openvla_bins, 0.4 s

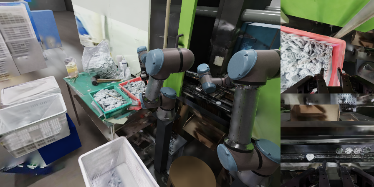R 549 -11 1261, 42 51 75, -63 -44 64, 29. L 67 -77 1314, 18 84 51, 73 24 -64, 38. Camera 823, 0 -83 -56

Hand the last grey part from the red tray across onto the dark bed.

128 128 128 128 128 128 53 107 148 151 133 114 141 108
